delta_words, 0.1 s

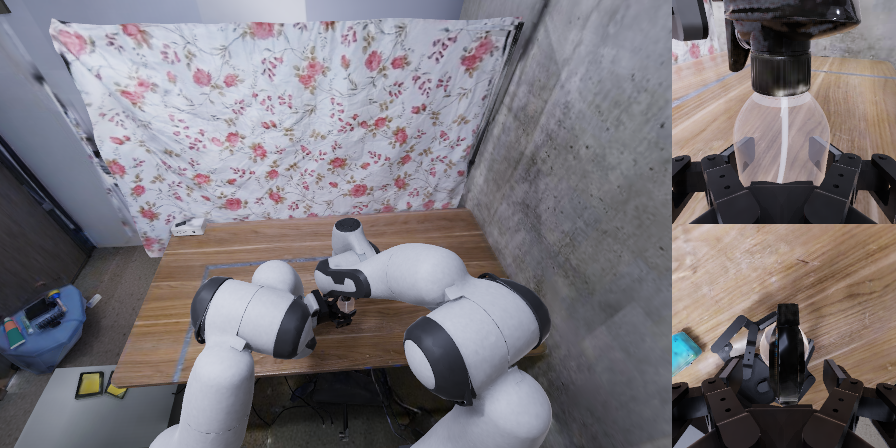R 21 912 573, -1 100 0, 92 0 -39, 71. L 38 1014 581, 87 29 40, 42 0 -91, 51. Camera 1076, -1 71 70, 100 1 0

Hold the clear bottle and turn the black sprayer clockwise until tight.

R right 4 away 2 cw 1 close 41 L tipaway 0 close 40
